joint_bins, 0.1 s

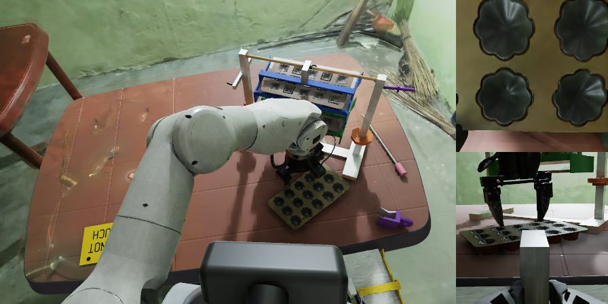R joints 19 86 -89 -108 3 -53 12, 140 -162 44, 97 24 -3, 24 -97 -1, 14. L joints -10 -101 54 -59 -43 -1 -49, 466 -60 23, 3 -3 -100, -63 78 -4, 82. Camera -4 -11 851, 54 17 -82, 9 -99 -14

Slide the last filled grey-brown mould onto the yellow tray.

128 128 128 128 128 128 128 0 128 125 128 128 131 123 128 255
